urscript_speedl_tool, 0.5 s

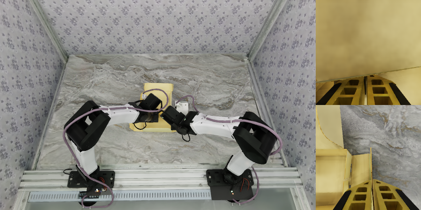R 111 890 449, 6 81 58, 100 -6 -3, 1. L -30 927 493, 21 88 43, 98 -18 -11, 0. Camera 942, 0 86 52, 100 0 0

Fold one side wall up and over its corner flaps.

speedl(in_tool([0.013, -0.017, -0.017, -0.11, 0.00, -0.07]), a=5) # right
rq_move(255) # right
speedl(in_tool([0.002, 0.002, 0.000, 0.00, -0.01, 0.00]), a=5) # left
rq_move(254) # left
